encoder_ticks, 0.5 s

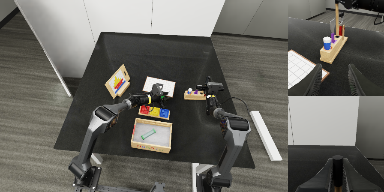R joints 1 116 -63 -1 -56 -3, 568 -353 215, 100 -4 8, -4 -100 4, 12. L joints -28 132 -91 62 -37 -46, 458 -102 157, 40 -88 -25, -91 -41 0, 35. Camera -137 33 999, 57 2 -82, 6 -100 2
2054,3363,1332,2040,1408,2017,12,1733,3547,1015,2753,1626,1529,35

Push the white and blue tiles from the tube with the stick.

2054,3405,1339,2041,1366,2014,0,1733,3547,1016,2753,1626,1529,36
